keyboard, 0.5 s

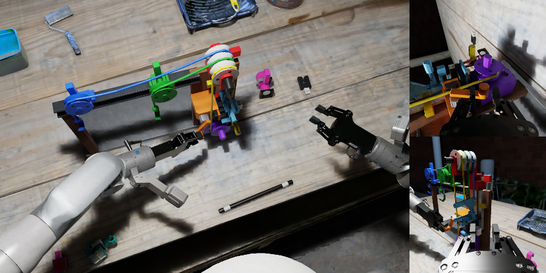R 261 780 379, -86 -16 49, 50 0 87, 25. L -26 905 373, 77 39 50, -39 91 -12, 25. Camera 1067, 0 92 39, 100 0 0

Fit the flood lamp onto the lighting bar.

L> a45 f9 s43 k15 q11 l2 x1
